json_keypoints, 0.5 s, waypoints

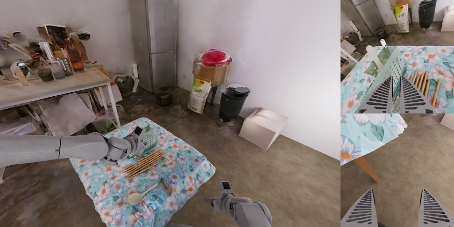R 438 -235 -124, 51 -1 -86, -2 -100 0, 119. L 627 189 139, 76 -11 -65, -37 -88 -30, 18. Base. Camera 40 27 721, 84 0 -54, 0 -100 0
{"right": {"points": [376.5, -233.4, -20.7, 439.0, -165.0, -123.8, 436.0, -304.1, -124.1]}, "left": {"points": [536.2, 201.3, 216.0, 619.8, 171.9, 132.9, 634.1, 205.5, 144.2]}, "base": [0.0, 0.0, 0.000]}

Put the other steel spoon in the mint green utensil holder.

{"right": {"points": [376.6, -233.4, -20.6, 439.1, -165.0, -123.8, 436.0, -304.1, -124.1]}, "left": {"points": [590.8, 177.9, 186.5, 622.9, 171.3, 69.5, 648.8, 197.7, 81.5]}}
